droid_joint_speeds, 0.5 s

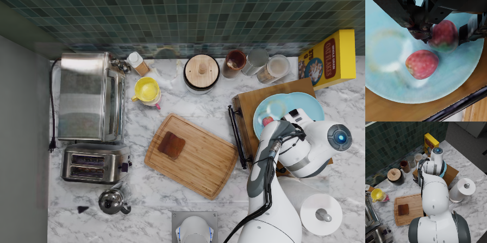R joints 3 18 -41 -114 14 126 -116, 485 -351 166, 1 0 -100, -96 29 -1, 46. Camera 507 31 1070, 4 2 -100, -1 -100 -2

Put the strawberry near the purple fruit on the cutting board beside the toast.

[0.02, -0.09, -0.02, 0.04, -0.08, -0.10, 0.05, 0.92]
